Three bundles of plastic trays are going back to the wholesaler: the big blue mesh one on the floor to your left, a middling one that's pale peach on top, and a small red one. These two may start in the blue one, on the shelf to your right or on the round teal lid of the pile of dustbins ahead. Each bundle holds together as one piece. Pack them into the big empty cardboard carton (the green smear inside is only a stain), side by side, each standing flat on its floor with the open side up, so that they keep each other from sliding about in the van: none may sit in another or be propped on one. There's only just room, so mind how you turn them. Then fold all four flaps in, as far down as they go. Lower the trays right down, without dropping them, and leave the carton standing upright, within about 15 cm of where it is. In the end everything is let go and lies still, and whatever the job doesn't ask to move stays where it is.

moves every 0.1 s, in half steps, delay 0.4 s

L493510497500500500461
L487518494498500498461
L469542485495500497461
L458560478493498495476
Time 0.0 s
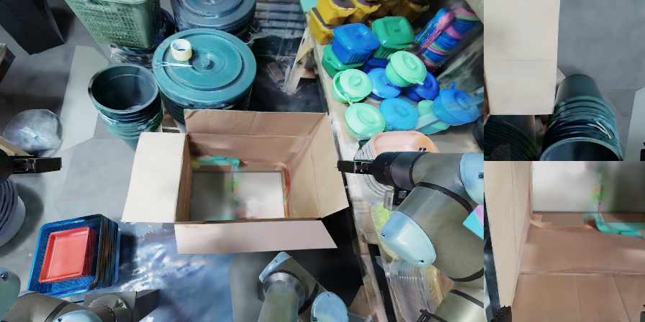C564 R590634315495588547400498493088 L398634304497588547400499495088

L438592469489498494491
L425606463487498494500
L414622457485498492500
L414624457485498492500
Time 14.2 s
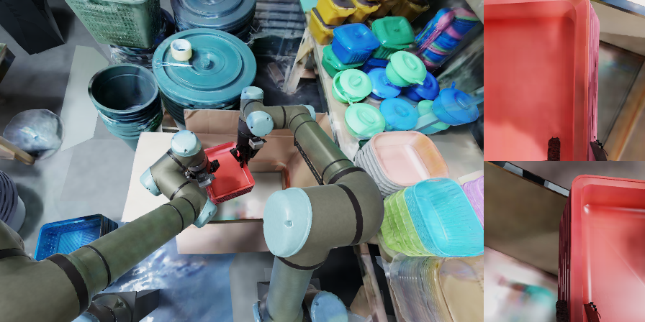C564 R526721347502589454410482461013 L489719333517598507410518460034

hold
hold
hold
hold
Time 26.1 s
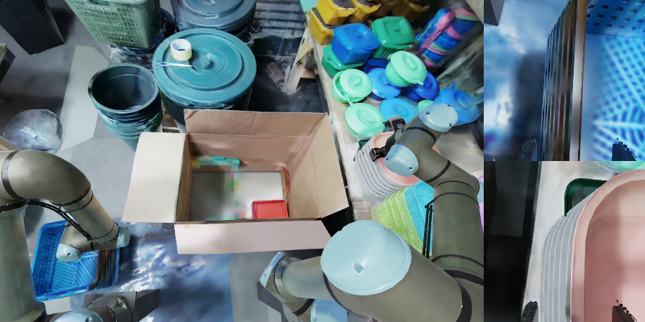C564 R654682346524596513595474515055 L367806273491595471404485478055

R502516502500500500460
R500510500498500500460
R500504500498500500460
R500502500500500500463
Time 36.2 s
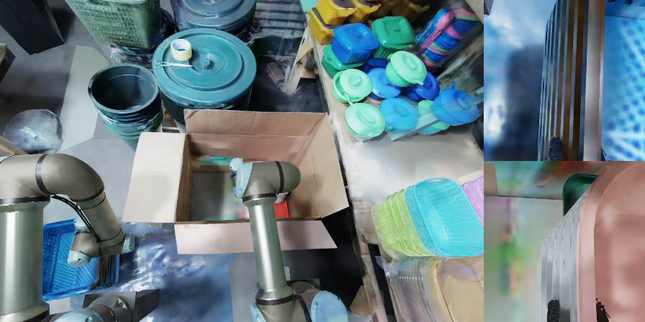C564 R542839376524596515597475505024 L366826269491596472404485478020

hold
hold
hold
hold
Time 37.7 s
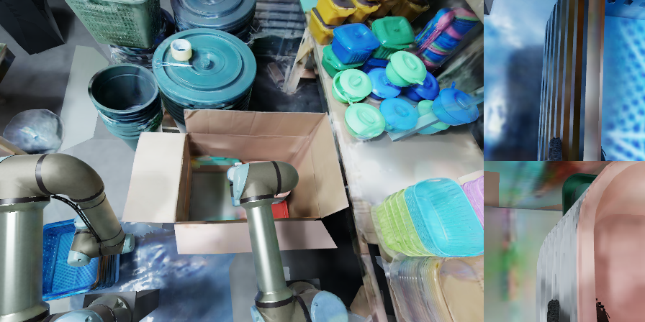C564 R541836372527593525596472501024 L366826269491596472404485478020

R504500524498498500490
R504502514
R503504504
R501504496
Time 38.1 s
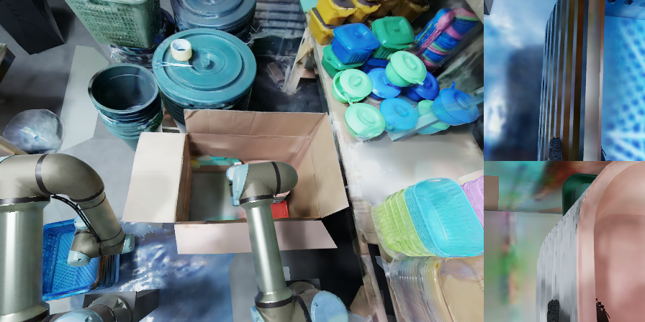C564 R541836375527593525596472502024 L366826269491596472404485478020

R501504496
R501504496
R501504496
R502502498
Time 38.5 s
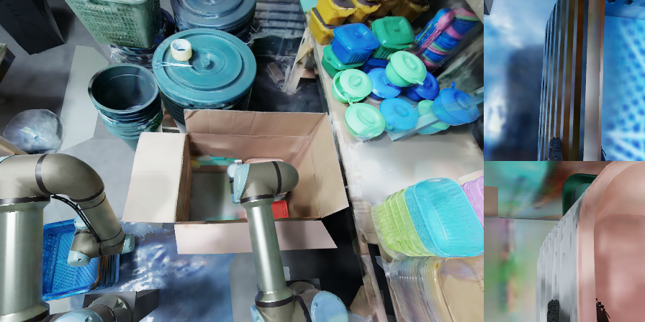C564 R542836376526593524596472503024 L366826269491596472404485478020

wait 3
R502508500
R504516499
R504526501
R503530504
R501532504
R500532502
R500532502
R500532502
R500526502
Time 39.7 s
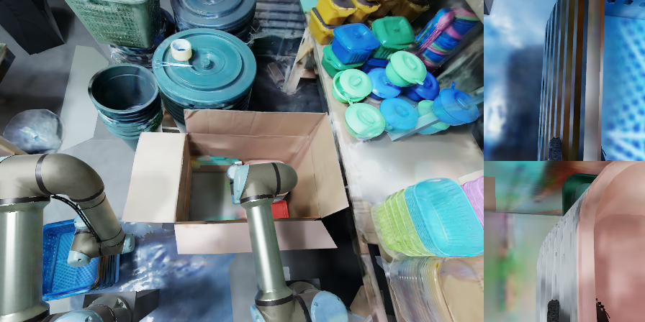C564 R542842376526593524596472503024 L366826269491596472404485478020

R500518502
R501508504
R499502504
hold
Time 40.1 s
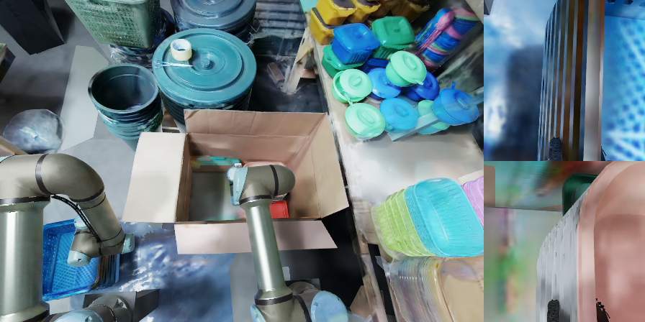C564 R542847376526593524596472503024 L366826269491596472404485478020

hold
hold
R500500502500500498522 L500492500
R500502500500500498522 L500482502
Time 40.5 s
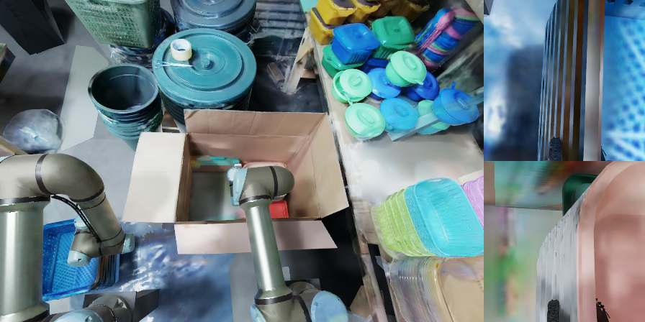C564 R542849376526593524596472503024 L366826269491596472404485478020

R497490496500500498522 L501458504
R493478493500500500514 L501440508
R484444486 L503412508
R477420485 L504394510
R482382478500502500500 L506366511
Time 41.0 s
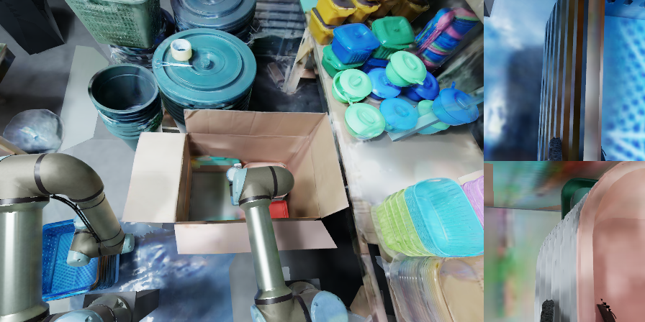C564 R542849377527593524596471503043 L366823269491595471403485479020

R493362479 L506352515
R515344481498508500500 L506338515
R532344487498510500500 L505336517502502500490
R545342493498518502500 L506332515
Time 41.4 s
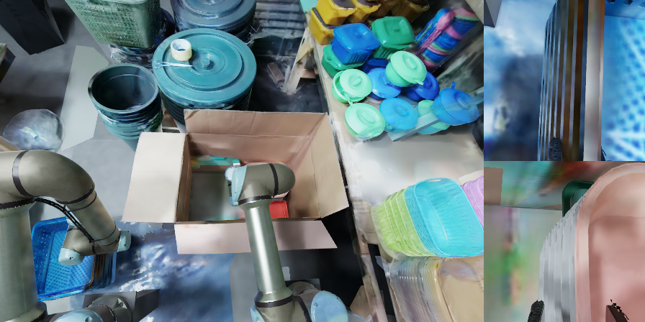C564 R539836373527593524596472502046 L367805270491595471403485479020

R546342495498518502500 L507332517
R543342493496524503500 L506332515
R543342493496526503500 L506334515
R541340493497530505500 L507332517500502500490
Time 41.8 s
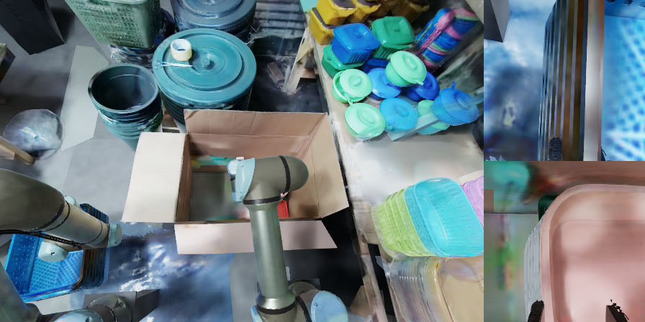C564 R544808370528594521596472497046 L368776273491595472403485479020

R541340493497530505500 L507332517
R540340494495534505460 L507332519
R540340494495536505460 L507332517
R538340496495538505460 L518334525502502500490
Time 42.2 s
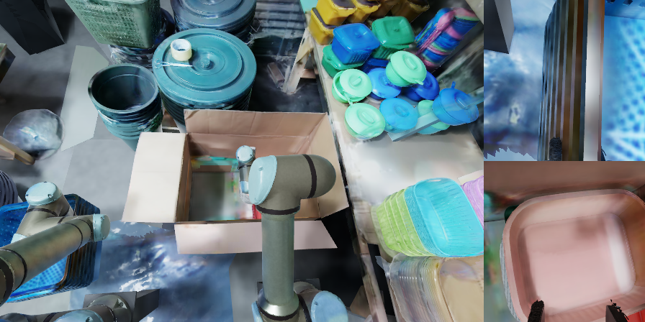C564 R552780369529595514595473482046 L369746275491595471403485480020

R538340496495538505471 L527336530
R540340498495538505486 L552350544
R544342495495540505500 L565360552502502500490
R556346495495542505500 L592386566502504500490
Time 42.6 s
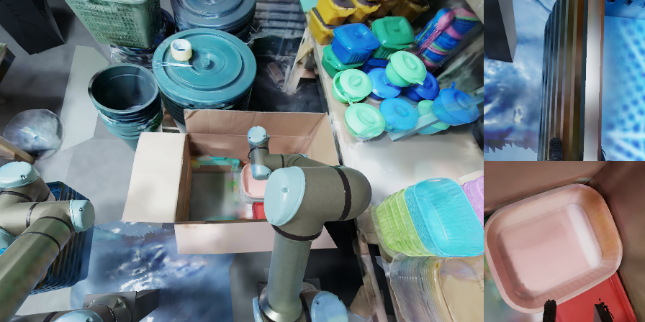C564 R559751367528596504589475463014 L371716278491595471403485481020

R566350494495546507500 L605402574502506500490
R586362492495550509500 L625436583
R600372490495554509500 L631456586500506500490
R621396487495556509500 L637482588
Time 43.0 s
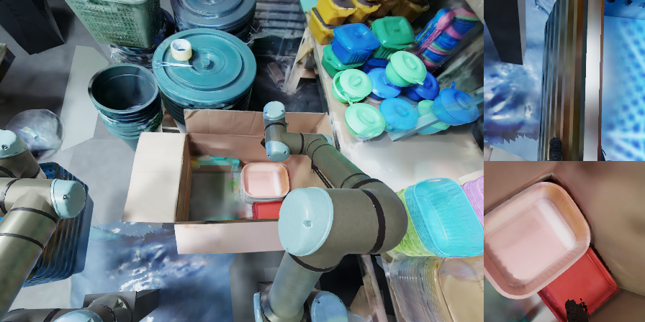C564 R566723366525597494578476443000 L382690287490595472403485483020

R634412487495558509500 L637490588500506500490
R648442487498558511500 L638498589
R652460488498558511500 L638496589502506500490
R652486486498552511500 L640498589
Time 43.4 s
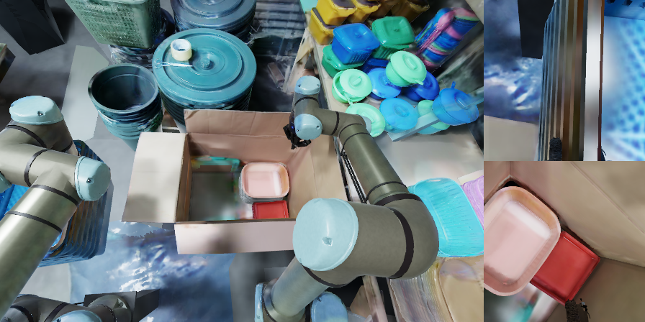C564 R584700365516597483557477421000 L405681302489595472402485486020

R648500487497548509500 L639498587500506500490
R628514488499540508500 L643498583
R612516490499536506500 L644498578500506500490
R574514494499524504500 L649498570
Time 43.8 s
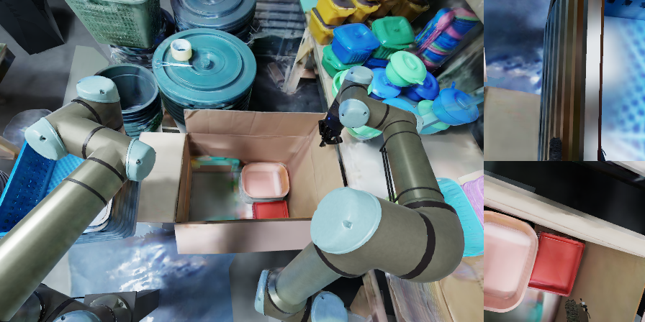C564 R611692362503598478526478406000 L430681318488596473402485489020

R550510496498516502500 L652498563500504500490
R520504497 L656498552
R510502498 L659498548500504500490
L662498537
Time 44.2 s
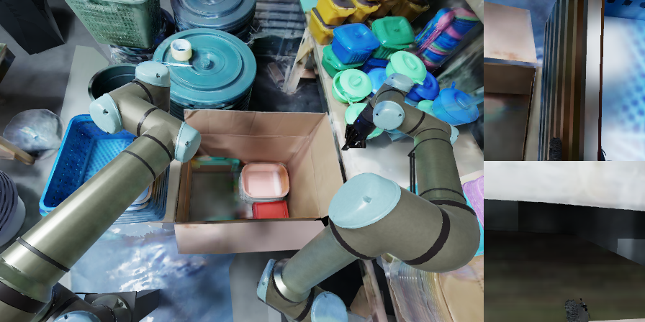C564 R632695360494597478505478403000 L456681333487596473401485492020

L665498532
L661498521
L659498517
L641500510
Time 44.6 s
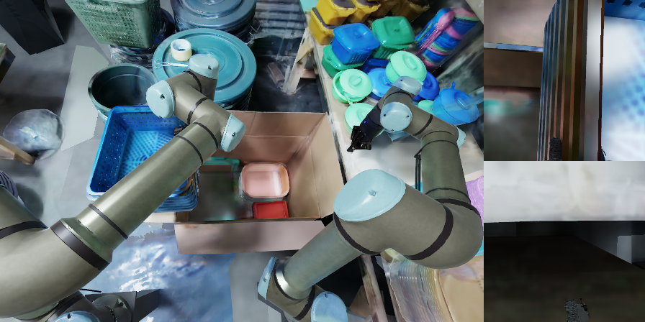C564 R634695360493597478503478403000 L485681342487596474401485494020

L627500510
L598506507
L582510507
L549514502
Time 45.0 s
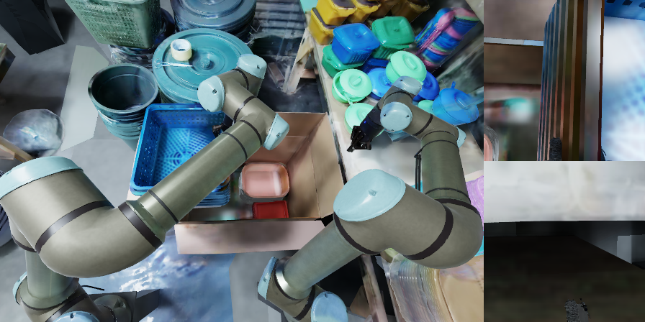C564 R634695360492597478503478403000 L514681345487596474401485494020

L533510503
L512506500
L508500501
hold
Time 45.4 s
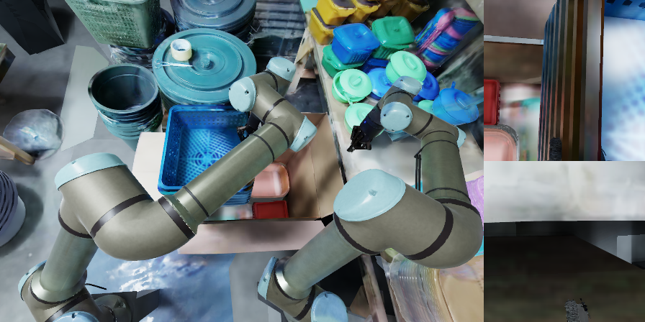C564 R634695360492597478503478403000 L529683347487596474401485494020

hold
hold
hold
L504504499
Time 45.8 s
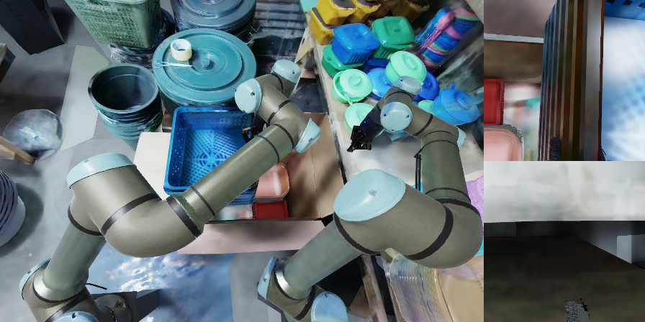C564 R634695360492597478503478403000 L531684347487596474401485494020

L510512500
L521530503500502498490
L529546504
L529572504
L523594502
L509624503
L503640506
L496656503
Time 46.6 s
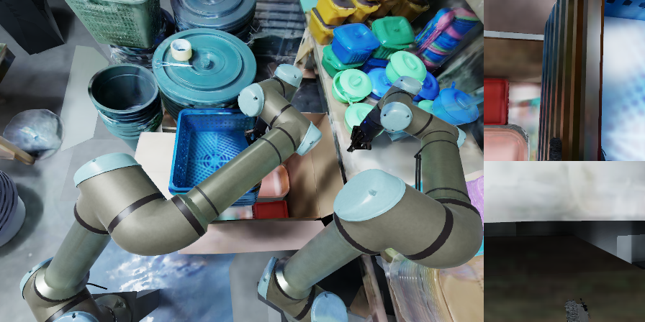C564 R634695360492597478503478403000 L535689347488596474401486495020

L497658507
L493660505
L493658507
L489656506
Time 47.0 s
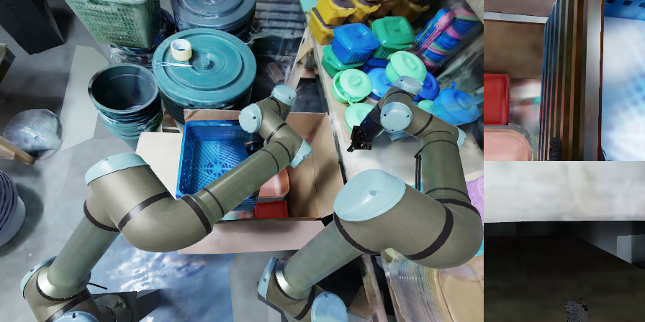C564 R634695360492597478503478403000 L537711348487596474401486495020

L489654508
L489652506
L489650508
L489648506
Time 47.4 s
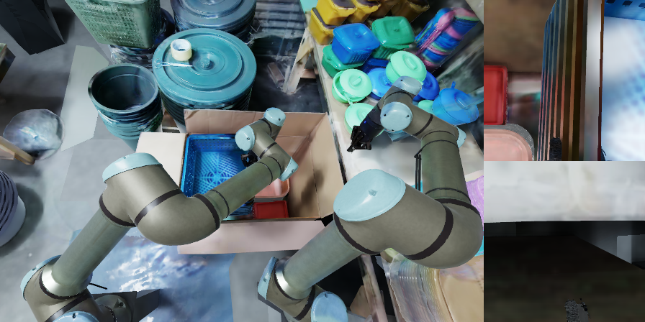C564 R634695360492597478503478403000 L537743349487596474401486495020

L489644506
L491628506
L491616507
L491592507
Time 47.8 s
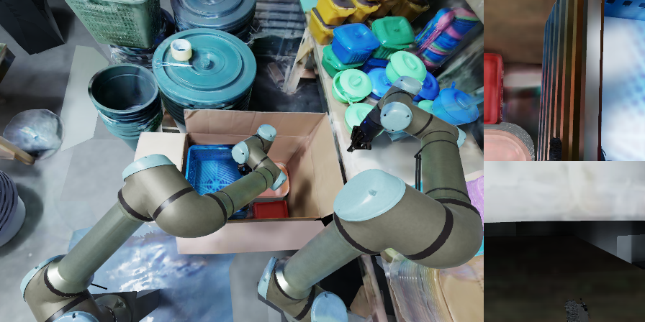C564 R634695360492597478503478403000 L536771349487596473401486495020

L491578507
L493550505
L495534505
L495512505
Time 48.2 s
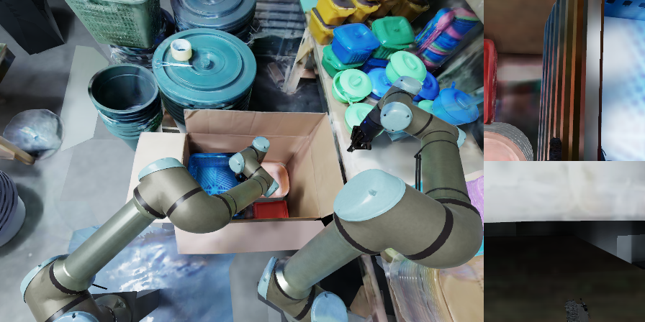C564 R634695360492597478503478403000 L535793349487596473401485495020

L495506505
L495500505
L495500505
L495500505
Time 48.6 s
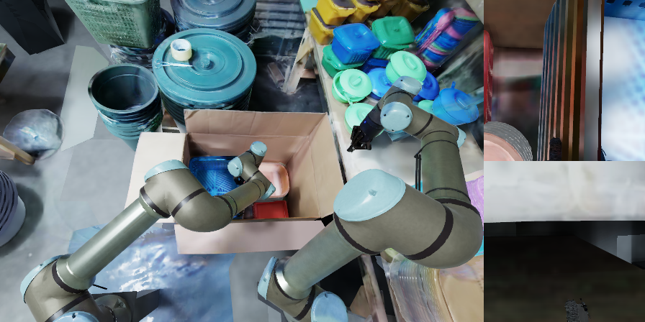C564 R634695360492597478503478403000 L535800349487596473401485495020

L495500505
L496500503
hold
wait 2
L496508501
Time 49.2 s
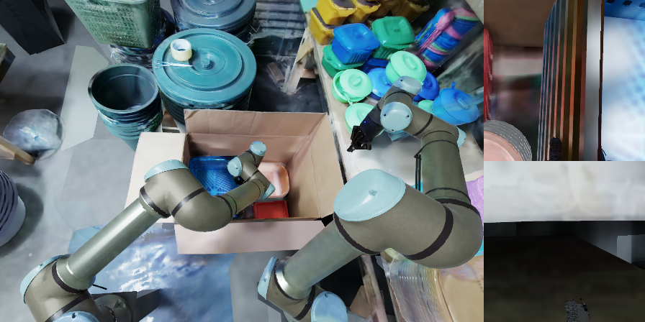C564 R634695360492597478503478403000 L534800350487596473401485495020

L494516501
L492536501
L492548503
L496562503
L498564502
L500568500
L500566500
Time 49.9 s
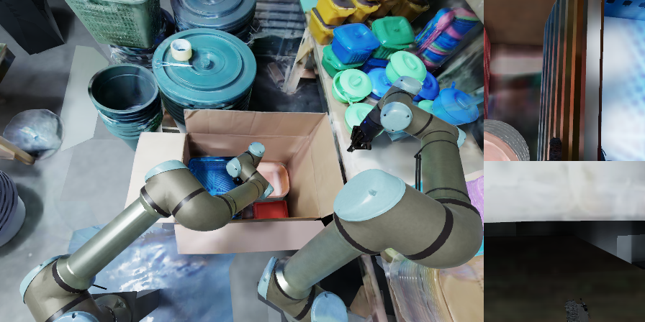C564 R634695360492597478503478403000 L533805350487596473401485495020

L500556500
L502544500
L502528502
L502520500
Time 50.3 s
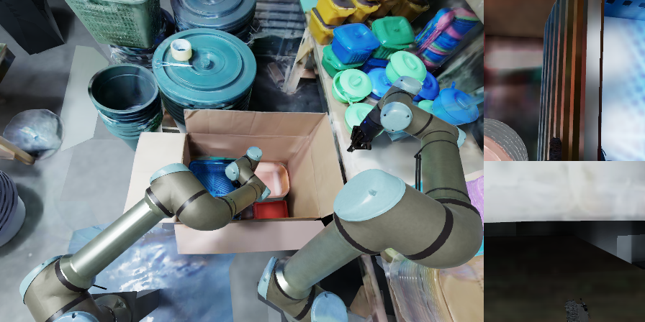C564 R634695360492597478503478403000 L533817350487596473401485495020

L500510500
L500504500
hold
hold
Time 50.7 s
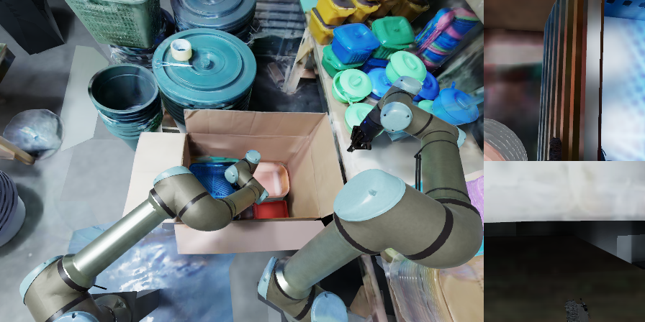C564 R634695360492597478503478403000 L533823350487596473401485495020

L502500500500500502522
L502502500500500502522
L503490504500500502522
L505478503500500500515
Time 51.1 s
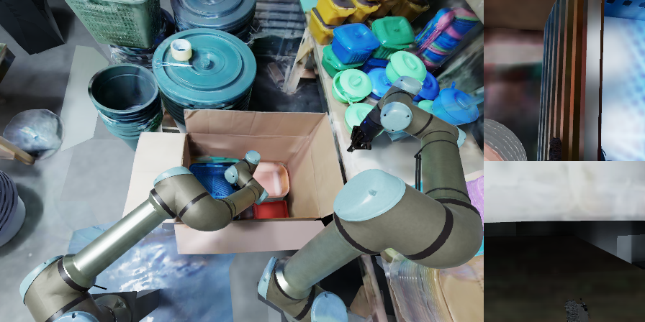C564 R634695360492597478503478403000 L533824350487596473401485495020

L508446511
L513418520
L510388527
L503370532500502500500
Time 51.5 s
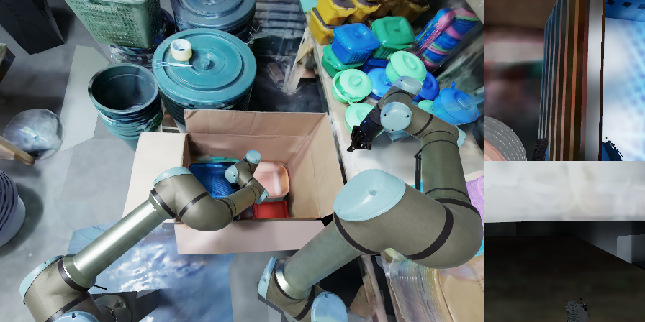C564 R634695360492597478503478403000 L533823351486595473401484495042

L481364523504508499500
L459374511508514499500
L435372500517526495500
L429362501523534492500
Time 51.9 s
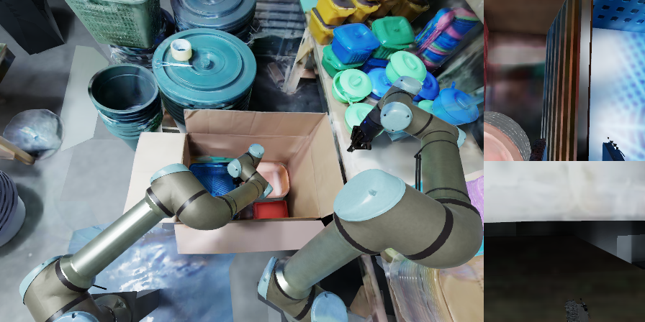C564 R634695360492597478503478403000 L534809354486595473401485495042

L421356500532550487500
L421358500536558484500
L413364500543570479460
L411368500545574477460
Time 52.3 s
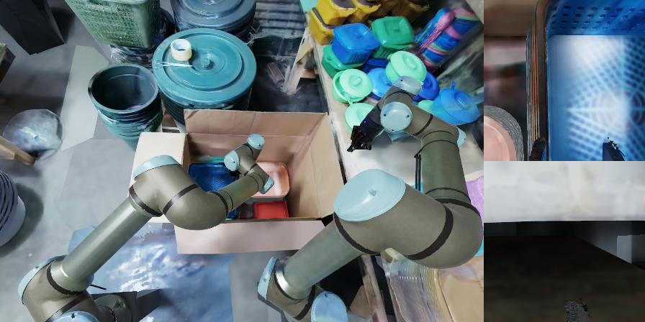C564 R634695360492597478503478403000 L525782356486598484401487508042

L391384499545572475460
L380398497541568477474
L364422495533558479489
L357434494529554479500
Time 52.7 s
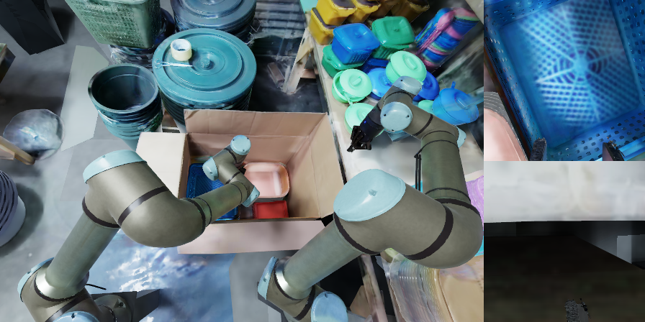C564 R634695360492597478503478403000 L510758356498599513411492545026

L349454494523546478500
L347464492521542478500
L343478493515536481500
L343484491514534484500
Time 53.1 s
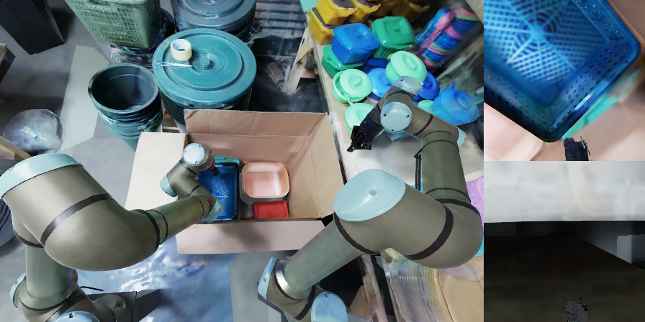C564 R634695360492597478503478403000 L487742355521593532433490574001

L343492491510530484500
L343496491510528484500
L341504491506524485500
L341506491508524485500
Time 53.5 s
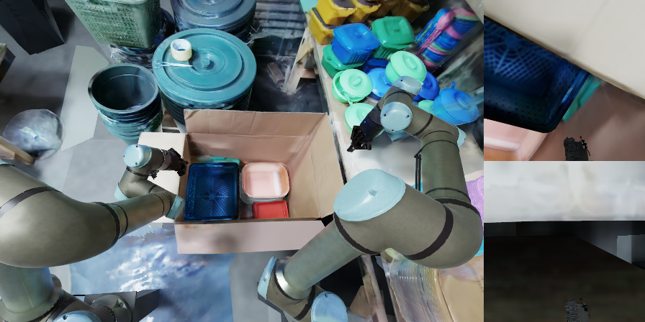C564 R634695360492597478503478403000 L462737354538586534450488586001

L343506491506524485500
L343506491508526485500
L349520492506524485500
L355536491506524485500
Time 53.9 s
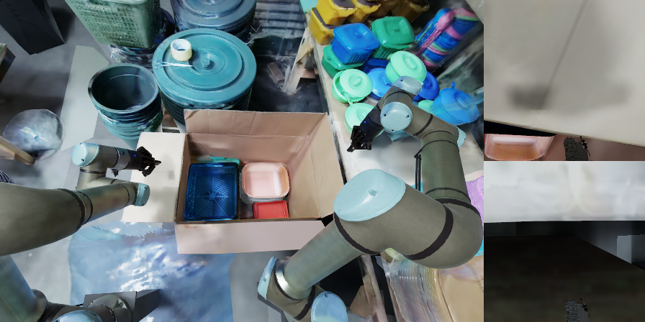C564 R634695360492597478503478403000 L430737352554579530466487593001

L388570494504520487500
L416592495504516489500
R498508500 L467628497503510493500
R496516501 L494642499501506496500
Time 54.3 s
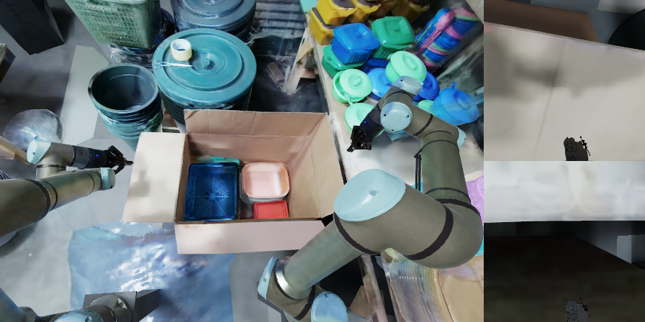C564 R634695360492597478503478403000 L402740350565572524480486597001

R492538499 L532636499
R488552498 L553618502
R486562498 L571586501
R484562499 L575566500
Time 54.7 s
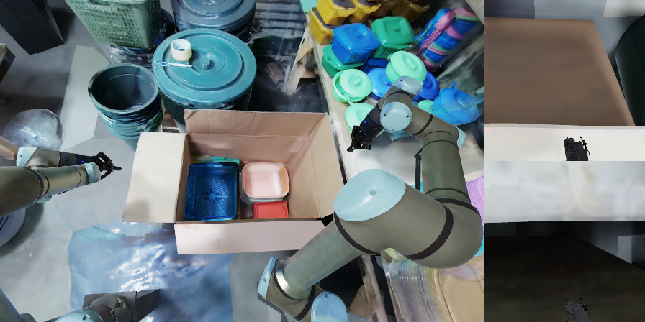C564 R634696360492597478503478403000 L392760350571568520487485598001

R488548500 L561538500
R490534500 L544528499
R496514501 L520514499
R496508501 L512506498
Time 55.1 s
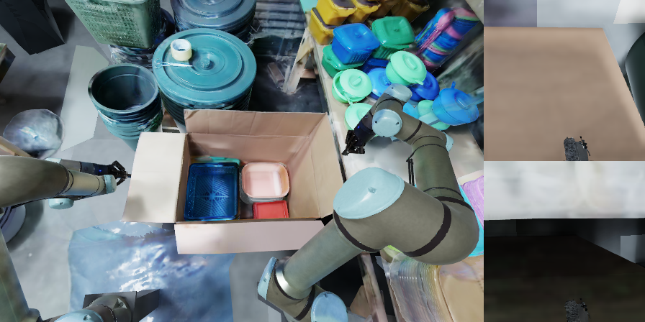C564 R633706360493597478503478403000 L402778350571568520487484598001

L504502497
L504502497
hold
hold
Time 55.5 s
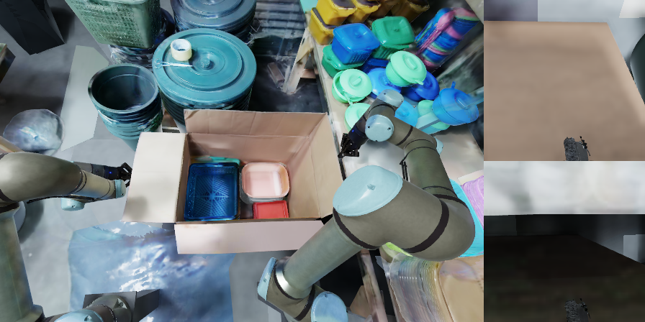C564 R632710360493597478503478403000 L407781350571568520487485598001

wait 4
R490498500 L498490500
R480498499 L496478499
R451500498 L492444499
R431498499 L488420500
R404506497 L488392500
R392514497 L494382499
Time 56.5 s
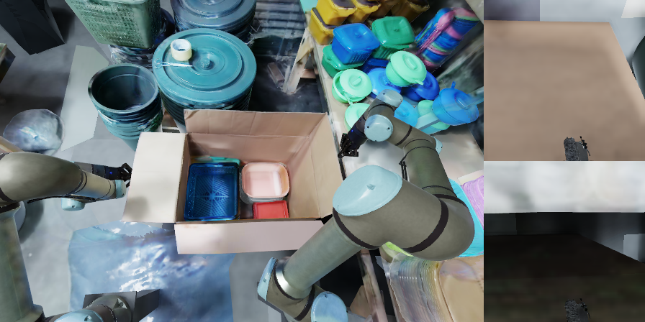C564 R630711360492597477503477403000 L407780350571568519487486598001

R388530498 L506374497
R390540497 L514376498
R398556498 L530378497
R404566497 L540380500
